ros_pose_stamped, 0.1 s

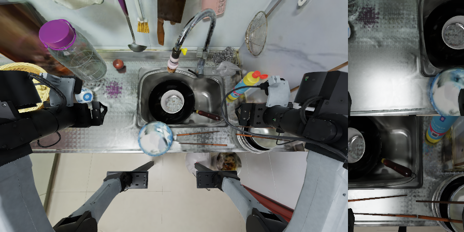R 275 -269 301, 45 2 -89, 2 -100 -1, 98. L 277 271 312, 49 -1 -87, -1 -100 1, 98. Camera 151 0 704, 25 -1 -97, 0 -100 1
right_pose: {position: {x: 0.2750, y: -0.2692, z: 0.3011}, orientation: {x: -0.973, y: -0.011, z: -0.230, w: 0.005}}
right_gripper: {position: 0.0982}
left_pose: {position: {x: 0.2767, y: 0.2705, z: 0.3118}, orientation: {x: 0.968, y: -0.006, z: 0.253, w: 0.006}}
left_gripper: {position: 0.0982}

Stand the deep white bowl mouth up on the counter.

right_pose: {position: {x: 0.2720, y: -0.2734, z: 0.2965}, orientation: {x: -0.974, y: 0.038, z: -0.223, w: 0.000}}
right_gripper: {position: 0.0939}
left_pose: {position: {x: 0.2793, y: 0.2601, z: 0.3012}, orientation: {x: 0.969, y: -0.018, z: 0.248, w: 0.009}}
left_gripper: {position: 0.0944}
